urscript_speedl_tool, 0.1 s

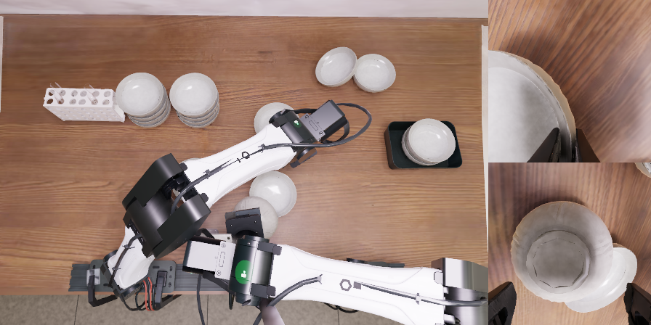R 9 662 44, 0 92 38, -16 -38 91, 70. L 119 705 263, 8 92 39, 55 28 -78, 11. Camera 785, 1 96 28, 100 -1 0

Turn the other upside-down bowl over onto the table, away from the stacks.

speedl(in_tool([0.022, 0.018, -0.009, 0.03, -0.04, 0.05]), a=5) # right
rq_move(68) # right
speedl(in_tool([0.001, 0.001, -0.005, 0.00, 0.00, 0.00]), a=5) # left
rq_move(255) # left
